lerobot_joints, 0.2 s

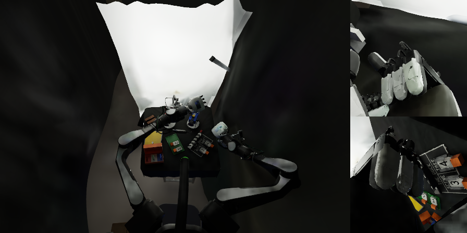R joints -35 -39 45 -127 -17 44, 424 -270 91, 0 1 -100, -92 -40 0, 97, tips 26 133 65, 32 7 74, 20 72 4, 37 72 -9, 51 70 -22. L joints 5 -93 90 76 -12 21, 583 -94 200, 16 -23 -96, 31 -91 27, 19, tips 28 -95 80, 26 -49 82, 14 -73 20, 29 -74 7, 44 -78 -6. Camera -118 18 1182, 54 2 -84, 1 -100 -1
{"right_j1.pos": -35.1, "right_j2.pos": -38.6, "right_j3.pos": 45.1, "right_j4.pos": -127.0, "right_j5.pos": -17.1, "right_j6.pos": 44.2, "right_grip.pos": 100, "right_thumb_x.pos": 26.1, "right_thumb_y.pos": 133.0, "right_thumb_z.pos": 65.1, "right_index_x.pos": 32.4, "right_index_y.pos": 7.2, "right_index_z.pos": 73.5, "right_middle_x.pos": 20.5, "right_middle_y.pos": 71.5, "right_middle_z.pos": 4.2, "right_ring_x.pos": 37.2, "right_ring_y.pos": 71.7, "right_ring_z.pos": -9.2, "right_little_x.pos": 51.5, "right_little_y.pos": 70.3, "right_little_z.pos": -22.5, "left_j1.pos": 4.7, "left_j2.pos": -92.7, "left_j3.pos": 90.1, "left_j4.pos": 76.0, "left_j5.pos": -12.0, "left_j6.pos": 21.0, "left_grip.pos": 20, "left_thumb_x.pos": 27.6, "left_thumb_y.pos": -95.2, "left_thumb_z.pos": 80.4, "left_index_x.pos": 26.1, "left_index_y.pos": -49.3, "left_index_z.pos": 81.9, "left_middle_x.pos": 13.8, "left_middle_y.pos": -73.0, "left_middle_z.pos": 20.4, "left_ring_x.pos": 29.3, "left_ring_y.pos": -73.6, "left_ring_z.pos": 7.5, "left_little_x.pos": 44.1, "left_little_y.pos": -77.8, "left_little_z.pos": -5.6}

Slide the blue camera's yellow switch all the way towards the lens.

{"right_j1.pos": -35.1, "right_j2.pos": -38.6, "right_j3.pos": 45.1, "right_j4.pos": -127.0, "right_j5.pos": -17.1, "right_j6.pos": 44.2, "right_grip.pos": 100, "right_thumb_x.pos": 26.1, "right_thumb_y.pos": 133.1, "right_thumb_z.pos": 65.1, "right_index_x.pos": 32.4, "right_index_y.pos": 7.2, "right_index_z.pos": 73.5, "right_middle_x.pos": 20.5, "right_middle_y.pos": 71.5, "right_middle_z.pos": 4.2, "right_ring_x.pos": 37.2, "right_ring_y.pos": 71.7, "right_ring_z.pos": -9.2, "right_little_x.pos": 51.5, "right_little_y.pos": 70.3, "right_little_z.pos": -22.5, "left_j1.pos": 5.8, "left_j2.pos": -91.5, "left_j3.pos": 92.5, "left_j4.pos": 83.0, "left_j5.pos": -23.8, "left_j6.pos": 19.9, "left_grip.pos": 25, "left_thumb_x.pos": 27.7, "left_thumb_y.pos": -94.5, "left_thumb_z.pos": 80.2, "left_index_x.pos": 26.1, "left_index_y.pos": -50.0, "left_index_z.pos": 81.6, "left_middle_x.pos": 13.8, "left_middle_y.pos": -73.0, "left_middle_z.pos": 20.4, "left_ring_x.pos": 29.3, "left_ring_y.pos": -73.6, "left_ring_z.pos": 7.5, "left_little_x.pos": 44.1, "left_little_y.pos": -77.8, "left_little_z.pos": -5.6}
